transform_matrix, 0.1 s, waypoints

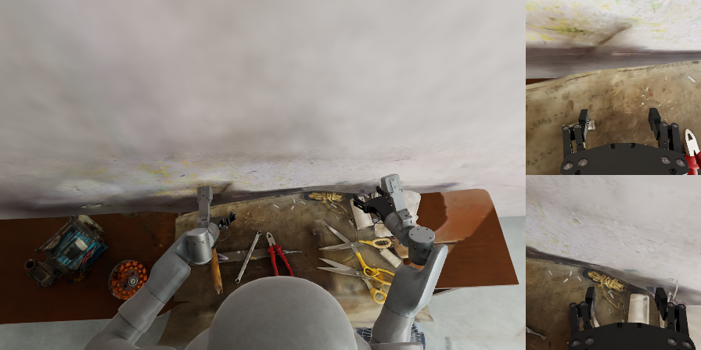R 466 -319 293, 78 24 -57, 29 -96 -1, 69. L 467 145 135, 59 -13 -80, 1 -99 17, 69. Camera 61 15 1352, 42 -2 -91, -4 -100 0
right matrix: 0.546 0.293 0.785 0.466 0.161 -0.956 0.245 -0.319 0.822 -0.008 -0.569 0.293; gripper: 0.069
left matrix: 0.810 0.007 0.586 0.467 0.106 -0.985 -0.135 0.145 0.577 0.171 -0.799 0.135; gripper: 0.069

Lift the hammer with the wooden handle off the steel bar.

left matrix: 0.870 0.068 0.488 0.436 0.107 -0.993 -0.052 0.162 0.481 0.098 -0.871 0.101
